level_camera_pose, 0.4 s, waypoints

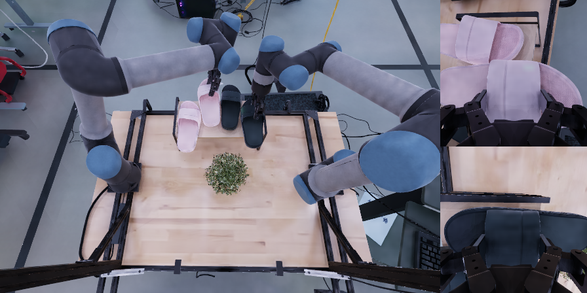R 137 801 534, -8 97 -23, 6 -23 -97, 65. L -53 798 647, -30 90 -31, -16 27 95, 66. Camera 1038, -1 91 42, 100 1 0
R534700383492597477506477403065 L487699412470590469484527595066

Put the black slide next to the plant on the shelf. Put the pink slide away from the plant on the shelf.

R534709383492597476506477403026 L487708411470590469484527595027
